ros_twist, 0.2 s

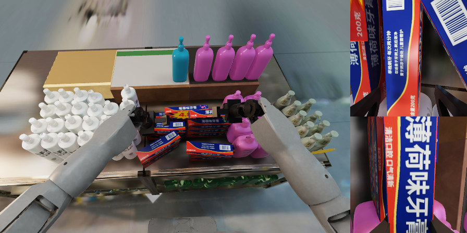R 595 -180 247, 45 28 -85, 88 4 48, 30. L 565 154 174, 25 -24 -94, -97 -5 -25, 63. Base. Head 0 58. Camera 161 61 934, 52 -2 -85, -2 -100 1

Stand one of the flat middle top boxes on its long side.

right_twist: {linear: {x: -0.056, y: -0.030, z: -0.076}, angular: {x: -0.06, y: 0.85, z: -0.03}}
right_gripper: {position: 0.014}
left_twist: {linear: {x: 0.016, y: -0.029, z: -0.078}, angular: {x: -0.01, y: 0.02, z: -0.01}}
left_gripper: {position: 0.063}
cmd_vel: {linear: {x: 0.000, y: 0.000}, angular: {z: 0.00}}
head: {pan: 0.00, tilt: 0.00}
